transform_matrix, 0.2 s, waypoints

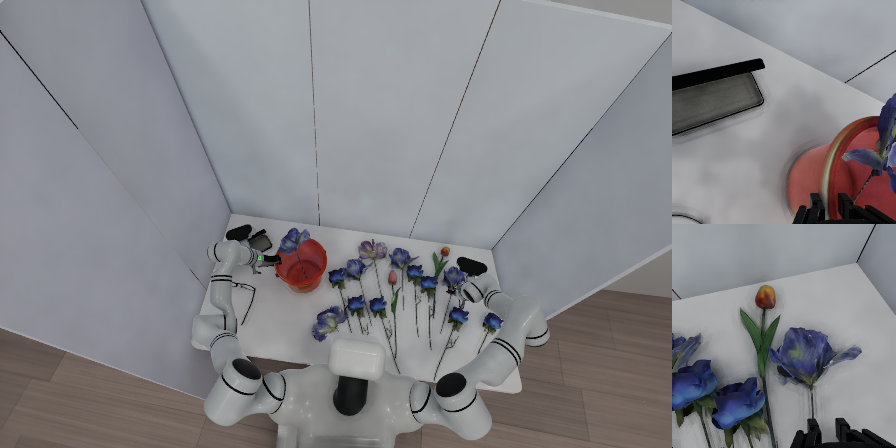R 417 -413 88, 32 -12 -94, -33 -94 1, 22. L 473 270 157, 35 -31 -89, 16 -91 38, 21. Camera -92 32 1361, 53 2 -85, 5 -100 1
right matrix: 0.886 -0.334 0.322 0.417 -0.312 -0.942 -0.119 -0.413 0.343 0.005 -0.939 0.088; gripper: 0.022
left matrix: 0.925 0.159 0.346 0.473 0.272 -0.911 -0.310 0.270 0.266 0.381 -0.886 0.157; gripper: 0.021

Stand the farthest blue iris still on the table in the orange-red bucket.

right matrix: 0.885 -0.339 0.319 0.453 -0.318 -0.941 -0.116 -0.422 0.339 0.001 -0.941 0.025
left matrix: 0.930 0.156 0.332 0.473 0.264 -0.914 -0.308 0.271 0.256 0.374 -0.891 0.158; gripper: 0.000
